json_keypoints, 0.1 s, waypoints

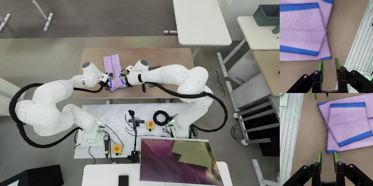R 338 83 51, -6 46 -88, 99 13 0, 31. L 303 248 54, -9 -28 -96, -89 -41 20, 31. Camera -240 -25 1150, 41 -1 -91, -3 -100 0
{"right": {"points": [345.4, 27.8, 157.3, 312.5, 79.8, 51.2, 362.8, 86.7, 51.1]}, "left": {"points": [313.4, 281.6, 169.1, 280.0, 237.4, 59.7, 325.4, 258.3, 49.3]}}

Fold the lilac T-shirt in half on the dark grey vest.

{"right": {"points": [347.1, 37.3, 141.0, 314.2, 88.8, 34.6, 364.7, 95.9, 34.6]}, "left": {"points": [310.3, 269.6, 152.4, 280.3, 227.6, 41.1, 324.7, 251.5, 31.9]}}
